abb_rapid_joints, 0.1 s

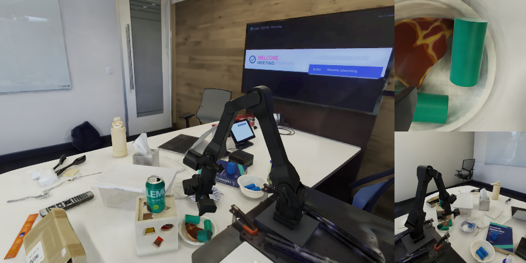R joints 13 116 43 -6 -3 -44, 302 81 88, 18 9 -98, 84 -54 10, 72. Camera -179 566 636, 68 -65 -33, -68 -73 4
MoveAbsJ [13.5,116.4,43.5,-6.0,-2.7,-43.9], vmax, fine, tool0;
g_MoveTo 71.6;

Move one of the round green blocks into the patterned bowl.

MoveAbsJ [14.0,117.8,43.9,-5.3,-1.8,-43.9], vmax, fine, tool0;
g_MoveTo 45.3;
